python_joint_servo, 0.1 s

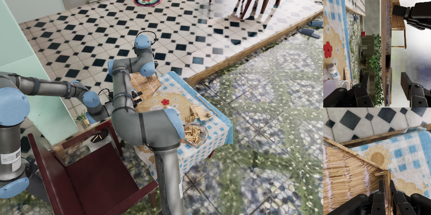R joints -55 -134 -51 -66 84 -13, 798 -21 212, 31 10 -94, 70 -70 16, 10. L joints -108 -118 -105 -137 -73 89, 634 -49 174, 82 -57 0, 0 0 100, 50. Camera -53 -496 1087, 57 26 -78, 42 -91 0
right.servo_j([-0.962, -2.340, -0.896, -1.158, 1.472, -0.233])
right.gripper.move(0.010)
left.servo_j([-1.892, -2.053, -1.840, -2.390, -1.282, 1.556])
left.gripper.move(0.050)

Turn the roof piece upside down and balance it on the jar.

right.gripper.move(0.000)
left.gripper.move(0.046)
